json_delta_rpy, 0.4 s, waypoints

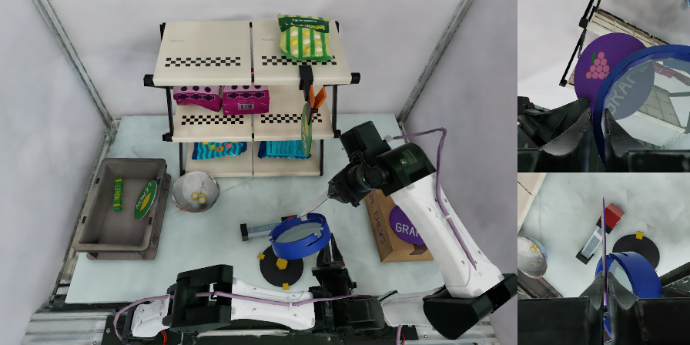R 256 -178 273, 46 3 -89, -68 -63 -37, 3. L 165 -169 197, 97 -15 -17, 7 91 -40, 10. Camera -129 18 925, 56 -2 -83, -2 -100 1

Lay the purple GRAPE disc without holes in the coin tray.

{"right": {"position": {"x": -27.6, "y": 55.9, "z": 15.0}, "rotation": {"roll": 13.1, "pitch": 3.1, "yaw": -3.4}, "grip": 0.00}, "left": {"position": {"x": 0.5, "y": -2.6, "z": -3.0}, "rotation": {"roll": 0.9, "pitch": 1.1, "yaw": -1.1}, "grip": 0.00}}
